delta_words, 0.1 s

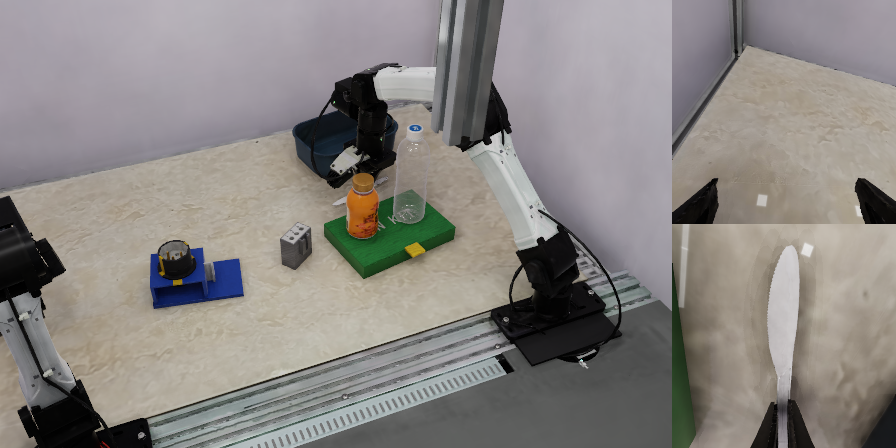R 61 882 1186, -4 100 -1, -66 -2 75, 9. L -563 827 883, -32 40 86, 87 -24 44, 94. Camera 909, 0 64 77, 100 1 0

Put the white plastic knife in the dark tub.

R right 1 up 54 away 12 tipaway 5 cw 1 tipleft 3 close 9 L right 0
